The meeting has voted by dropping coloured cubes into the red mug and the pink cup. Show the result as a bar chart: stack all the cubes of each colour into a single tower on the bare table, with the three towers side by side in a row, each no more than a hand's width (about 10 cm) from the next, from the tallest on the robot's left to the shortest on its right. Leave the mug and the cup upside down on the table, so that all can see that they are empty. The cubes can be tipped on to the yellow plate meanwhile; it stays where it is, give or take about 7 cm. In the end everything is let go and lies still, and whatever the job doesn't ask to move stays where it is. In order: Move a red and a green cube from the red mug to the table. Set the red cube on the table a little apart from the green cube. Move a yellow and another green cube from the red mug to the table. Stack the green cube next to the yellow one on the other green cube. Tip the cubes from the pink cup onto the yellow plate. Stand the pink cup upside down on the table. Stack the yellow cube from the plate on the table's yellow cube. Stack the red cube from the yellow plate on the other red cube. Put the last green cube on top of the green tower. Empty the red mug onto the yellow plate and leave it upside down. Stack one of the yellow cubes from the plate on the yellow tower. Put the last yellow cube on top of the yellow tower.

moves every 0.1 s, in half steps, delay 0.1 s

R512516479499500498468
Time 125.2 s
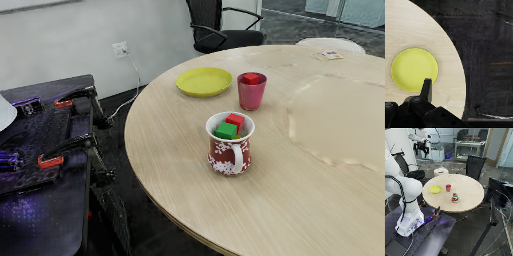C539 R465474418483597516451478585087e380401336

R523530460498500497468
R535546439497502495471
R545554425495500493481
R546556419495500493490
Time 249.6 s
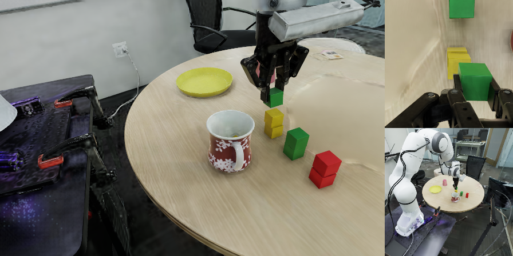C539 R535572356503600497406502467030e448429337

R529506451506498508490
R527506455506498508490
R523508460506498508490
R517510469506498508490
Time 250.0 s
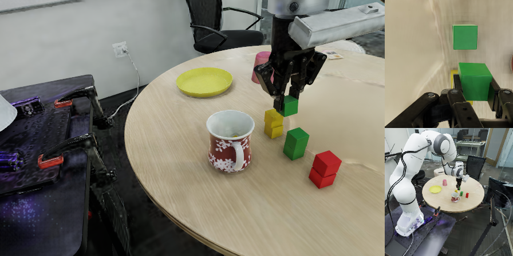C539 R540573348503600497405502467030e450431333

R513512476506498508490
R509510482507498507490
R507510485507498507490
R505508487506498508490
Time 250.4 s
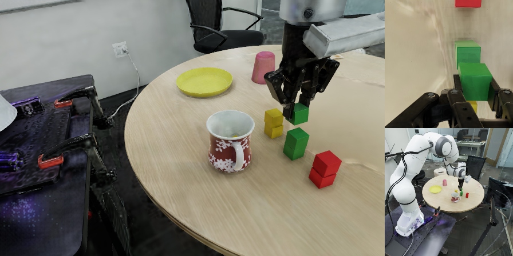C539 R543574343503600497405502468030e451434331

R504506488506498508490
R502506489505498507490
R502506489506498505490
R500504493506498505490
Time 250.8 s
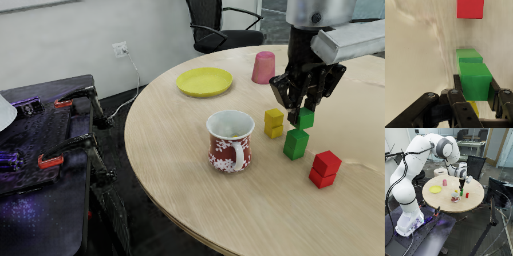C539 R544575340503600497405502469030e452435330

R498502497506496505490
R498502501506496505490
R496502505506496505490
R496502505506498508490
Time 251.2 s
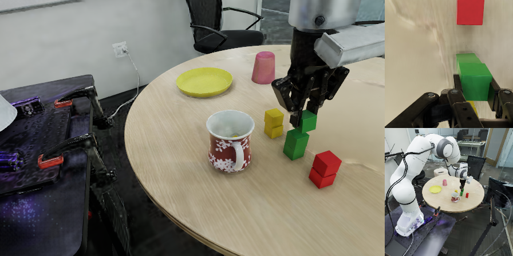C539 R545575339503600497405502469030e452435330

R495502506506498508490
R496500505505498507490
R496500505
R498500504
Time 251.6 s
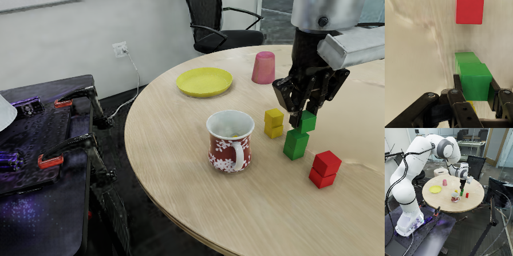C539 R544575339500600499405500468030e453436329

R497500502
hold
hold
hold
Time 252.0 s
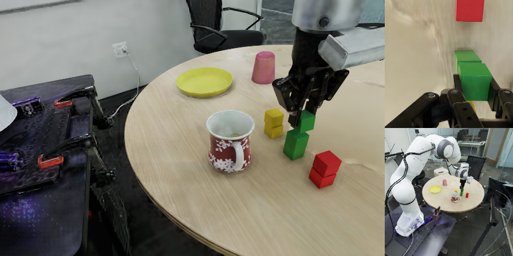C539 R544576340499600500405499468030e453436329

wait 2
R501506504515500504490
R500514507531500510490
R504522502528500509490
R510526493518500505490
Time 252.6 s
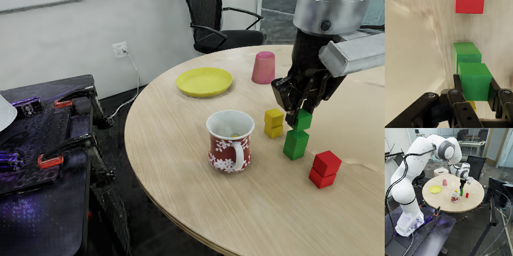C539 R543576341496600508405499468030e453437326

R509524496508500501490
R506516508
R504508512
R504502509
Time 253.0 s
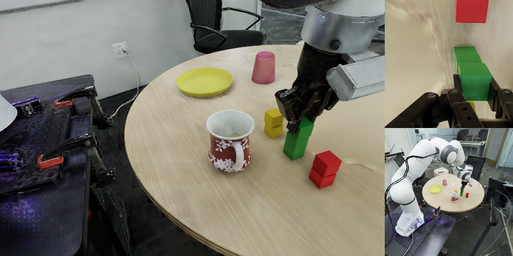C539 R544579340495599514405500468030e454441322

R502502506500498500528
R501502502499500498528
R502502499499500498528
R502502499499500498521
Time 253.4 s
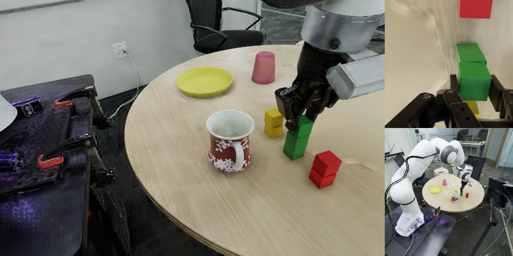C539 R544579341495599514405500467041e455441322

R502502499499500498512
hold
hold
hold
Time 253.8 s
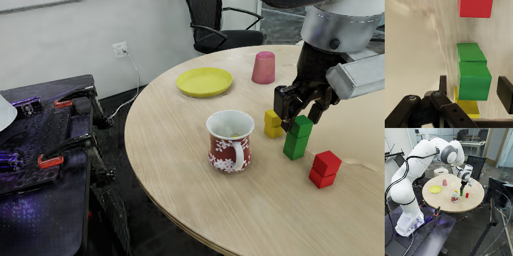C539 R544579341495599514405500467058e455441322

R502500496
R502500496
hold
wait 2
R497484500
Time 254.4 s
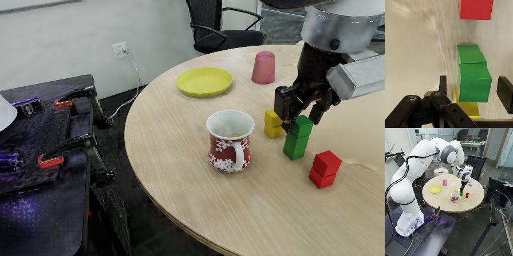C539 R544579340495599514405500467058e455441322

R493468500
R493438500
R491410501
R475396503497506495500
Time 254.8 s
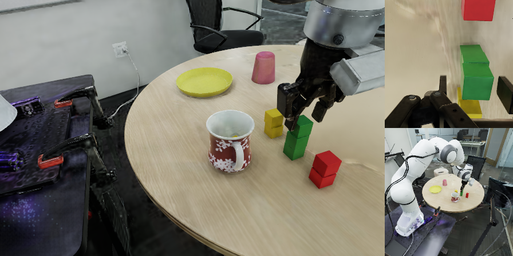C539 R546576340497599514405502468058e453439322

R455394505493510493500
R427386507486518483530
R411380508480526475530
R389378512472526471527
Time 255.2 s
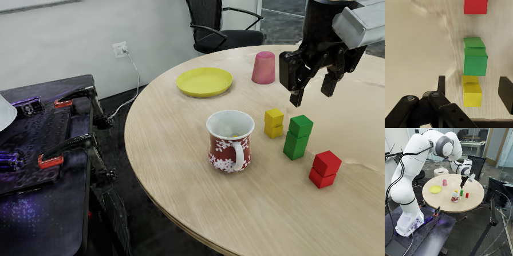C539 R545560341507599510404510474069e444427327

R371380507464524469518
R389412502471518479510
R381424505468512478500
R379432501464510476500
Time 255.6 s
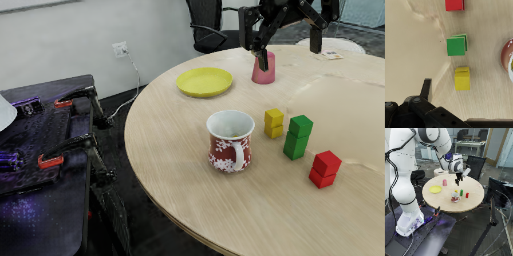C539 R534547343519598495404518479087e430414334

R376444501458504475500
R371452507460500477500
R396464504470498482500
R400476496467494484500
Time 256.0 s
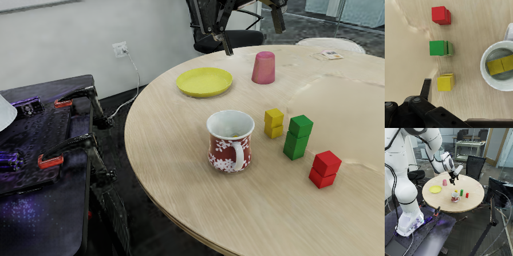C539 R520541346531592477407524474087e416407339

R404486489460492484500
R404500489454486483500
R408508494451480483500
R419518493453476482500
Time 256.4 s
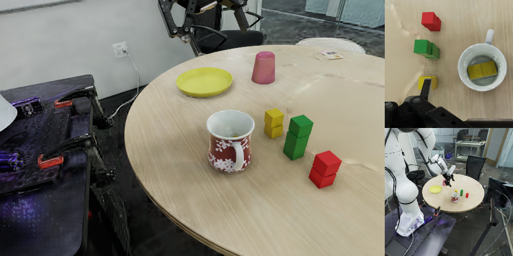C539 R506542348539584462412524460087e408404341

R432524489453474482500
R446532486456470479500
R458542488457468481500
R472556491459464480500
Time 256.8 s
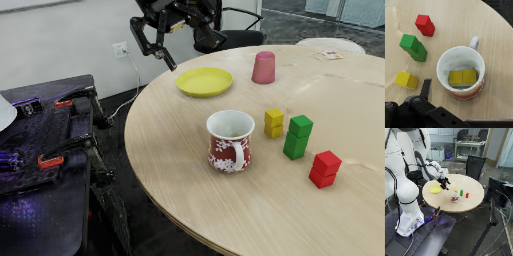C539 R496547347551571452421518441087e409404344

R483566493462462480500
R493576497466460480500
R502584499469460480500
R509584503473460482500
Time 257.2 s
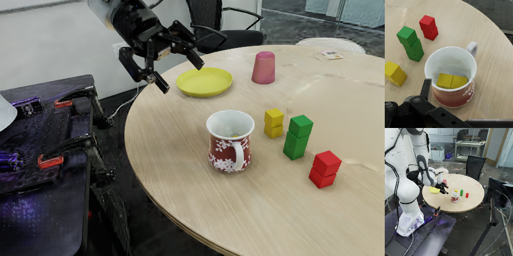C539 R493555345564559451433510426087e418408347

R513580505479464483500e616574544
R516570509484468484500e600572542
R520548511493478486500
R521538512495482486500
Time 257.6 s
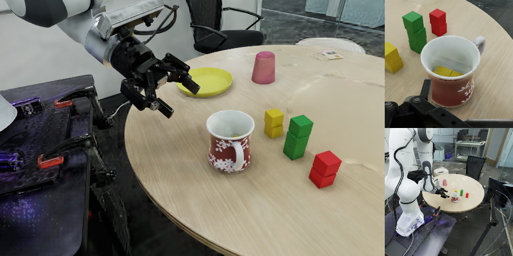C539 R492566344574549455447502415087e432417352

R522530511498484487500
R521526510499484488500
R520524508499484488500
R517522507500486490500
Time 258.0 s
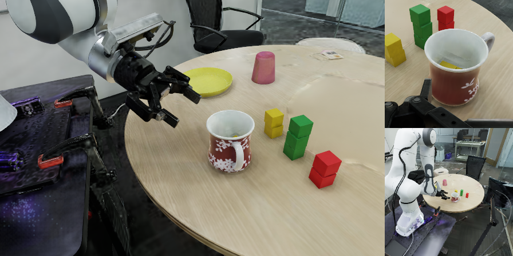C539 R494571344578546458453499412087e439423356

R516520509502486489500
R515518511502488489500
R514516512502488489500
R512512514505490489500
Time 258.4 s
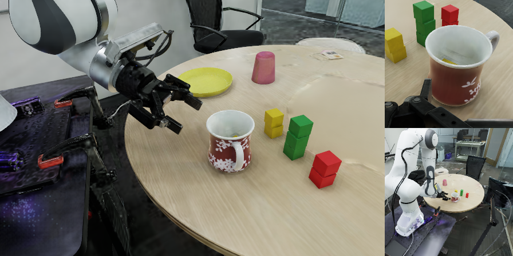C539 R494574343581543460457496410087e443426357

R512506514506492491500
R511502512507494493500
R511498512509494492500
R511496512509494492500
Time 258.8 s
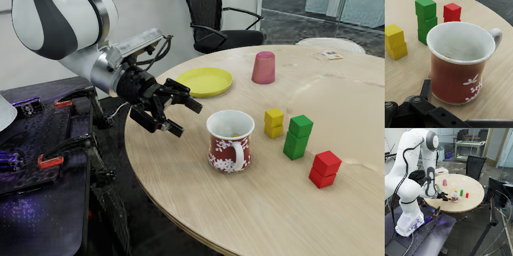C539 R495576343582542461459495409087e445429358

R509496513509494492500
R506498508505496494500
R501498504
hold
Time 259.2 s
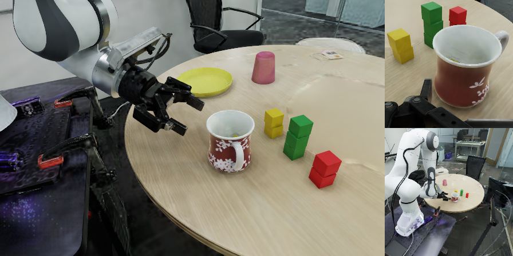C539 R496575345584541464461499408087e445429358

hold
hold
hold
R521508492
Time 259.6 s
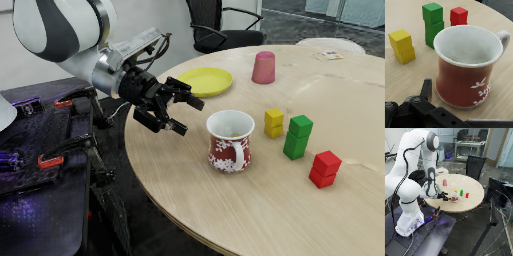C539 R496576345584540464461500408087e445430358

R543518485
R563526475
R570536468
R557536473
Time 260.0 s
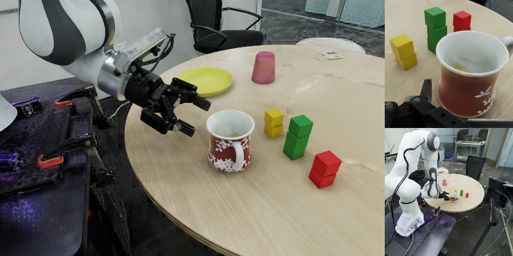C539 R503576343586538465462501407087e447431357

R547538477500504507500
R539536483500502507500
R537532487500502507500
R531528488500502507500
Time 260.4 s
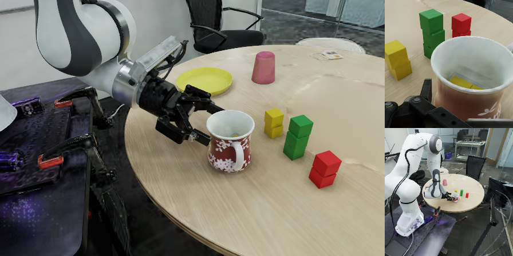C539 R508579340586538465462501408087e450434355

R526528489500502507500
R524526488499502508500
R524524488499502508500
R524524488499500508500
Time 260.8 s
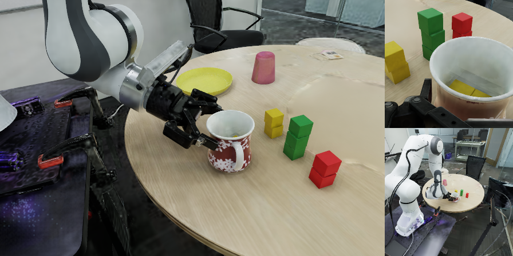C539 R511581339586538465461502408087e452436354

R524524488499500508500
R519522489499500508500
R516518491499502508500
R511516495499502508500
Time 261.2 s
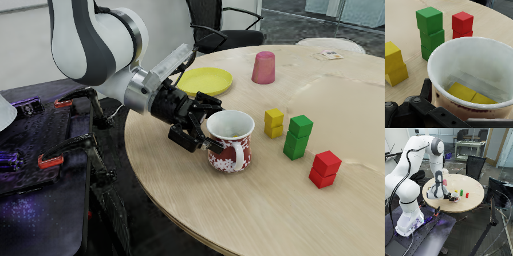C539 R513582338586538465461502408087e453438354

R509514496499502508500
R507512495499500508500
R507512495499500508500
R507508495497500507500
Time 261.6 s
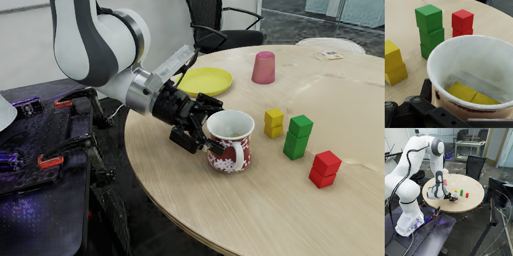C539 R513583338585539465461502408087e453438354

R505504497
hold
hold
hold
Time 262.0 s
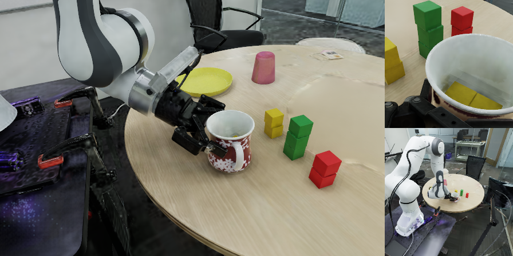C539 R514584337584541464461500408087e453438353

hold
hold
R498500501502500499460
R498500501502500499460
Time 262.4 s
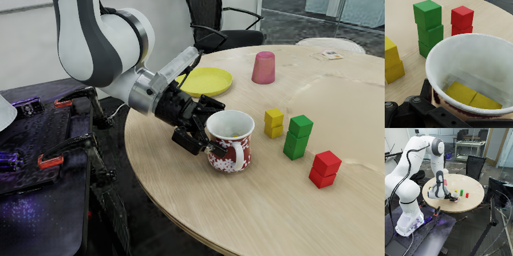C539 R514584337584541464461499408086e453438353

R498500501502500499460
R498500501502500499460
R498500501502500499460
R498500501502500499460
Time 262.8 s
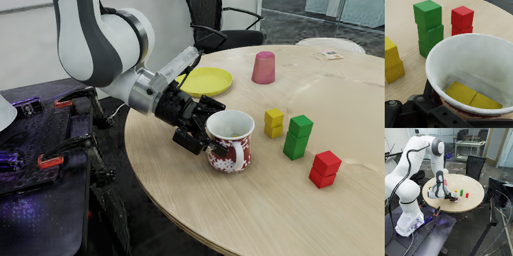C539 R514584337584541464461499408083e453438353

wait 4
R496482505508506501490
R494466509516512506490
R491460516527522511490
R488454521535530515490
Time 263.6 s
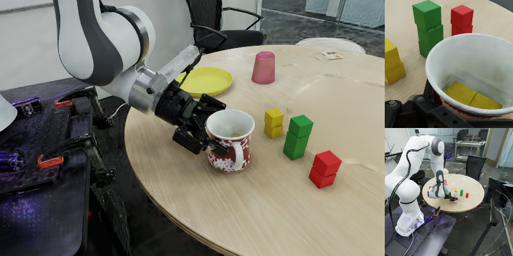C539 R514584338583543464459503409083e452436352

R487452524539534517490
R489452522540536516490
R492454520542538515490
R495458521541538513490
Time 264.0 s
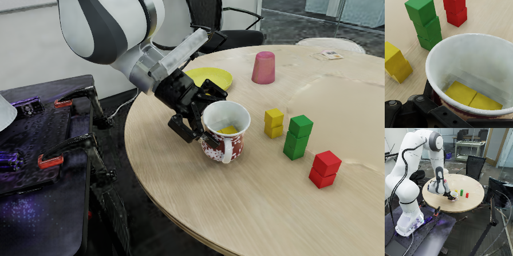C539 R511582342571561463444516419083e447428348

R496464522541538513490
R498468526542538515490
R499472527542538515490
R501474529542538515490
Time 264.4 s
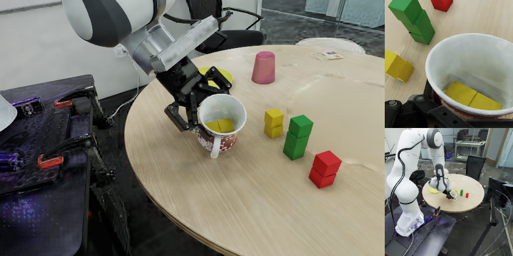C539 R509580344559573465430525433083e443424344

R502476530542538515490
R502478535542536515490
R504480537544536514490
R505480538544536514490
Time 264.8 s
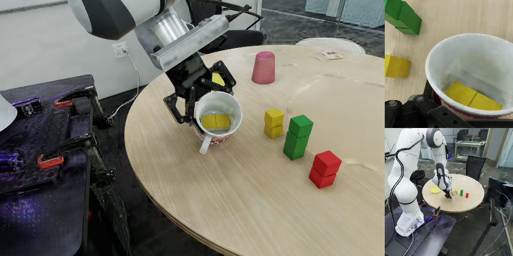C539 R506581347546584472417529452083e442423340

R505482538544536514490
R507484539544536514490
R509488540544534514490
R509492540544534514490
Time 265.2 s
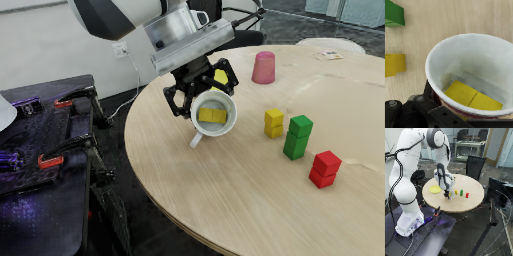C539 R504580351534593484408530475083e442423336

R510496539545532515490
R510500539543532516490
R512502538543530516490
R513504537544530514490
